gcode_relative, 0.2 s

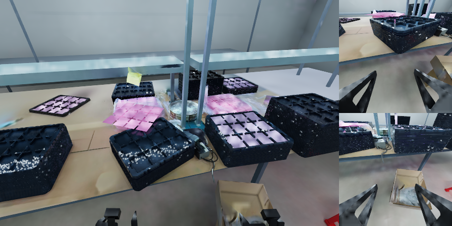R 443 -253 55, 93 0 -36, 1 -100 3, 90. L 447 236 57, 94 -1 -35, -1 -100 0, 89. Base. Head 0 31. Camera 151 60 680, 86 0 -51, 0 -100 0

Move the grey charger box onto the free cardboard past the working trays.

T1 G91 G1 X0.0 Y0.0 Z13.8 A0.0 B0.0 C0.0 S89.3
T2 G91 G1 X0.0 Y0.0 Z13.8
